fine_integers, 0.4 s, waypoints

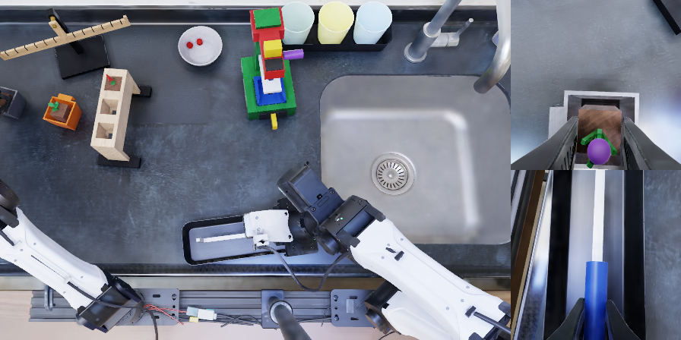R 142 -33 68, -4 47 -88, 99 13 3, 16. L 419 546 54, 49 -13 -86, -25 -97 0, 34. Camera 60 0 885, 24 0 -97, 1 -100 0
14163,-3269,6780,-18038,-20748,-4853,1582,41872,54571,5356,29431,-3809,8064,3372

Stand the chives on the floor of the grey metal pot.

14556,-2816,4157,-17726,-20819,-5205,0,41632,54360,9467,29481,-3892,8416,3418
